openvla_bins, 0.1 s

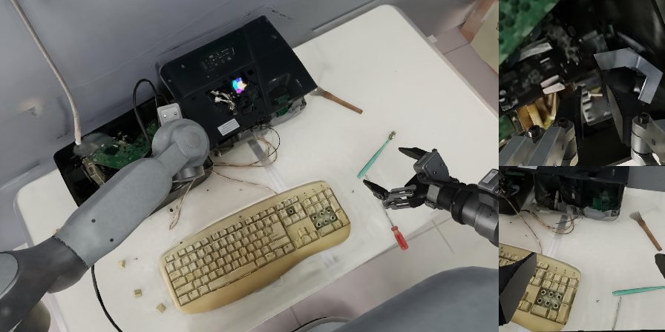R 255 -2 864, -54 -35 76, 74 -63 24, 100. L -168 -9 1057, -17 11 98, 96 -22 19, 21. Camera 1052, 0 -37 -93

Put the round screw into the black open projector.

128 128 128 128 128 128 255 127 127 116 123 130 123 55
